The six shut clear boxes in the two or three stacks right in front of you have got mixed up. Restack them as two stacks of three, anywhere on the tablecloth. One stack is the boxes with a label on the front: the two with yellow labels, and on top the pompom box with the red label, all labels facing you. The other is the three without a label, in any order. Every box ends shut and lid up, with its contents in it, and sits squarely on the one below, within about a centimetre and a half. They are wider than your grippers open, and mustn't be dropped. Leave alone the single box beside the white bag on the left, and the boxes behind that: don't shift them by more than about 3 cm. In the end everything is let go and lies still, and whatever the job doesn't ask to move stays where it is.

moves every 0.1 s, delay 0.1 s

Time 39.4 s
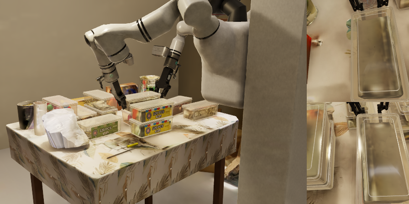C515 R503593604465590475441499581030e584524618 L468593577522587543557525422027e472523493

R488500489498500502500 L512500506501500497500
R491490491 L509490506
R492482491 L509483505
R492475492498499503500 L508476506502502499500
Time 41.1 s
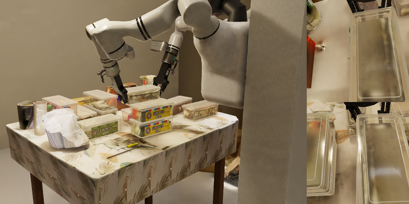C515 R503586604465590475442500581030e584521619 L470585577521588543558524422027e470521493

R515482497498499502500 L532483511502502498500
R521479499498499502500 L538480512502501498500
R517482499498499503500 L534481512503502498500
R518483499498499503500 L535483512502502498500
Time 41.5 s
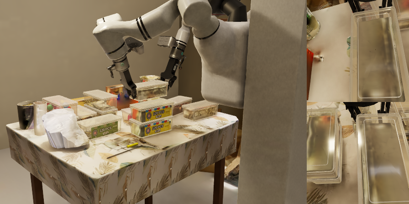C515 R513580607465591475441500581030e592520622 L479580579521588543559524423027e470521494

R523482499498499502500 L540483512502502498500
R526483501 L543481514503503498500
R526487501498499503500 L543486514502502498500
R527490502498498503500 L545489514502502499500
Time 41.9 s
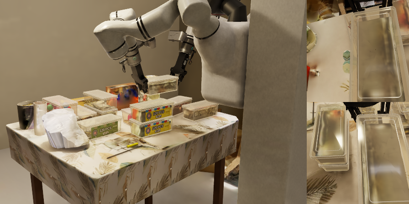C515 R524576609465590475441500581030e601520625 L490576581521588543560523423027e471521497

R528492501498498502500 L546490514503502499500
R528496501 L545494514503503498500
R528500501498499502500 L545498514503503498500
R528502501498499502500 L545499514503502498500e515513521
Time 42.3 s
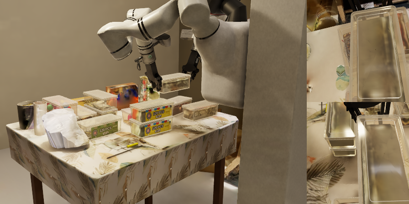C515 R538575613466590475440499580030e614520625 L504575585520588543560523424027e473522503

R527505501498499502500 L545502514503502498500e517515521
R527508500498499502500 L545506513502502498500
R527509500497499502500 L544506513502502498500
R526510500497499502500 L543507513503502498500
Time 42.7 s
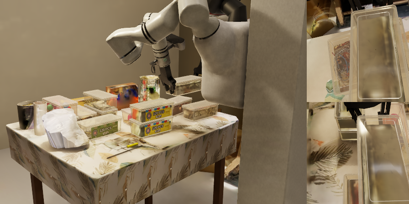C515 R553579616466590474439500579030e628521621 L520580589519588543561523424027e480528511

R525511501498499502500 L543507513503502498500
R522510500 L541506513503502497500
R515512499498500502500 L533508511503502497500
R508512497498500503500 L526509509503502498500
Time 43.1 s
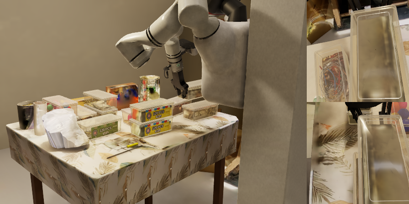C515 R565585619467591474438500579030e637523617 L532586591519588543561524424027e486532516

R504511496498500503500 L522507508503501497500
R501509494497499502500 L519505507502501497500
R498506494498499502500 L516502507502501497500e500497504
R495505493498500502500 L513501506503501498500e497495503
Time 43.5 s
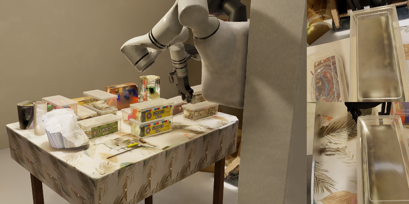C515 R568589620467591474438500579030e639524614 L535590592520588543561524424027e489534517

R493505492498499503500 L510500506503502498500
R492504493498499503500 L509500505502502498500
R492504493498499503500 L510500505502501497500
R492505492498499503500 L511501505502501497500
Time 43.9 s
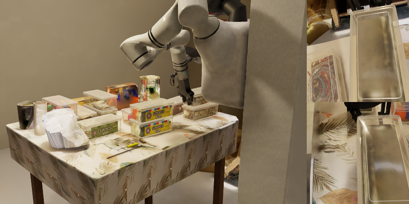C515 R569592620466590474438500579030e640525613 L536593592519588543560524424027e488533517

R493504492498499502500 L510501505503501497500
R492501492498499502500 L510498505503501497500e496496501
R491498492498499503500e496507498 L510496504502501498500e496494503
R491498491498499503500 L509494504502502498500
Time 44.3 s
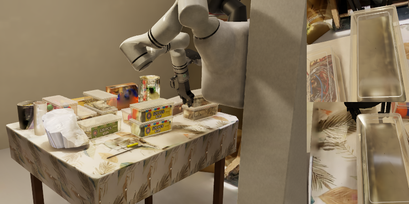C515 R569594621467591474439500579030e640526613 L536595593519588544561524425027e488533517

R491498491498499503500 L509494504502502498500
R492498491498499502500 L509494504502501497500
R492498491498499502500 L510494504502501497500
R492497492498499503500 L510494504502501497500
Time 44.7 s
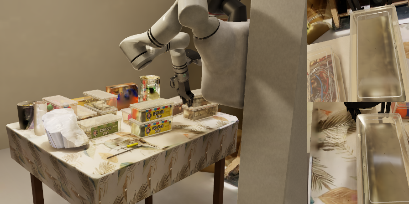C515 R569594621466591474439500579030e639527612 L536595593519588544561524424027e487532517

R492497492498499503500 L510494504502501497500
R495498494498499502500 L506495502501501498500
R499499497499499501500 L502496499
R502500500500499500500 L498497497501501500500
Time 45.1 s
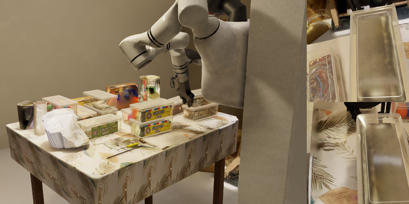C515 R569594620466590474438500579030e640527612 L536595592520588543561524424027e487532517

R506501503 L495499496500500501500
R507491505 L492490495
R508480506 L490480494
R500468508501499499500 L490465500499499501500
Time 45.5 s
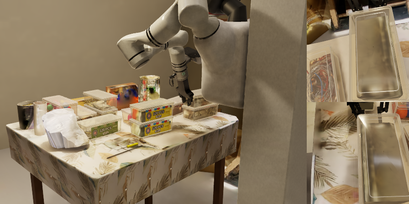C515 R571590622466590473438500578030e640524614 L534590590520588544560524424027e485529517

R493462509 L488458503498498501500
R480473515503496501500 L483470511497497501500
R475489520504495501500 L477488513496495501500
R472494520504495501500 L475495514495494501500
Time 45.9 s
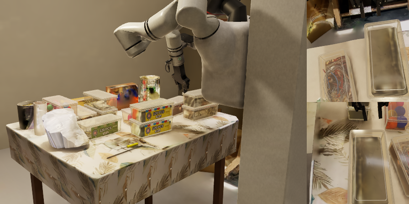C515 R566579627467591475435498576030e636519620 L529579593518589541563521425027e482522521

R471502519504496501500 L477502514495495501500
R471509518504496501500 L478509514495495501500
R471512518504495501500 L479512514495495501500
R481508511502497501500 L489506509498497500500
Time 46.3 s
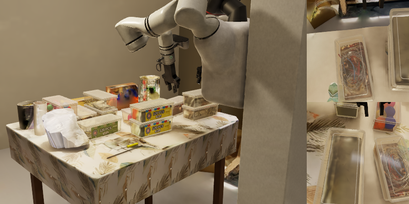C515 R554581636467592479430492571030e624518625 L518582599513593534569516430027e483518525

R485511508501498500500 L492509507498497500505
R486516509501498500500 L490514508498497500505
R484515508502498501500 L490515508498498500500
R487512506 L493512506498498500500
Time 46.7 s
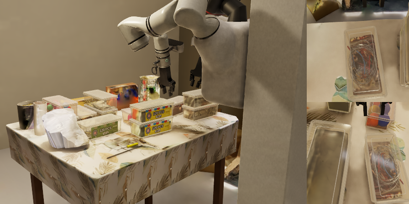C515 R548586641467592480428489569030e616518626 L514587602512594532572514432032e485518527

R489510504501498500500 L494509504
R493507502 L497505503
R495506501 L497505502499499500500
R496507502 L497506502
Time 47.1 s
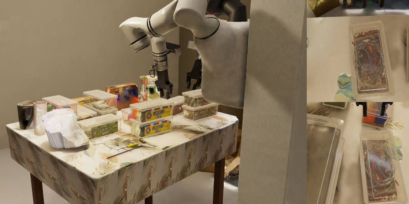C515 R545589642467593481427489568030e613519626 L512589604512594531573513433032e486519528

R495507502500499500500 L497505502499499500500
R495506502 L497505502
R495506502501499500500 L498505503
R495506501 L498505502499499500500
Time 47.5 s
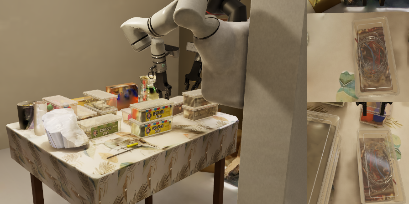C515 R543591644467593481427488567030e610519626 L510592605511595530574512434032e487519529

R497505500 L498503502
R499503500
R500502499
hold
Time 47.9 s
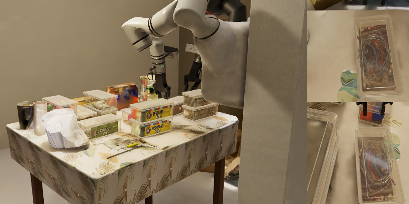C515 R543592644467593481426488567030e609519626 L510593605511595530574512434032e488519530

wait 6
R499504503500497500500 L503504500500498500500
R498509506500495500500 L505509500500495500500
R497520504 L504521499
R497530500 L501531499
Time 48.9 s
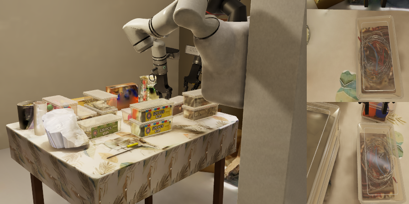C515 R542597646468593480423487563030e606520625 L512596606510595531577512437032e490521530

R498531496 L501533500
R496527494 L504530502
R494518492 L507521505
R493511490498499501500 L508514507501501499500
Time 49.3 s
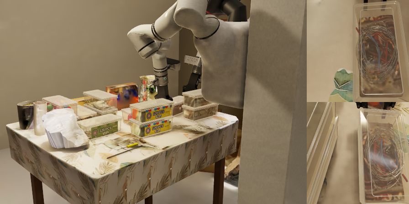C515 R541607644468593480423488563030e603523623 L512607607510595530577512438032e493525530

R492503490498499502500 L509505510
R491499489498500502500 L509500510502500498500e503494506
R492490491 L509489509e496490504
R493483491498499502500 L509480508503500498500
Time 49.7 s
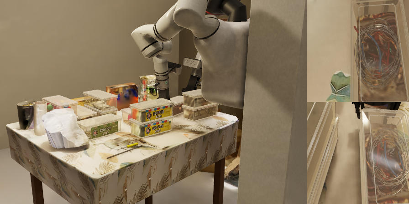C515 R540609642468593479424488563030e603525623 L513610608510595530577512437032e495524532

R493477493498499502500 L509474509503501498500
R493475492497499502500 L508474508503502498500
R492482492498499503500 L508481508503501498500
R491491492498499503500 L508490508503501498500
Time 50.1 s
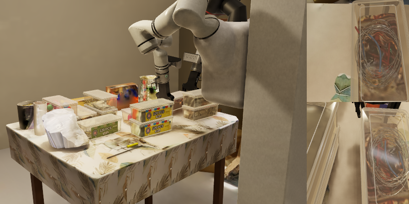C515 R540601642468593480424488564030e605523624 L513603608510595530577512437032e493521532

R493496492498499502500 L509494508503501498500
R492496492498499502500 L509494508503501498500
R492495492498498502500 L509494508503501498500
R492495492498498502500 L509494508503501498500
R492496492498499502500 L509494508503501498500
